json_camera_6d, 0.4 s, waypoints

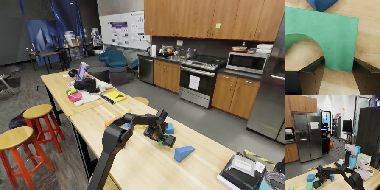R 114 284 895, 29 66 70, 81 22 -54, 38. Camera 665, -3 -90 -43
{"arm": {"position": [0.114, 0.284, 0.895], "rotation": [0.512, -0.721, 0.467, 0.809, 0.222, -0.544], "gripper": 0.038}}

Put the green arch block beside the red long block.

{"arm": {"position": [0.109, 0.266, 0.881], "rotation": [0.512, -0.722, 0.465, 0.809, 0.223, -0.544], "gripper": 0.035}}
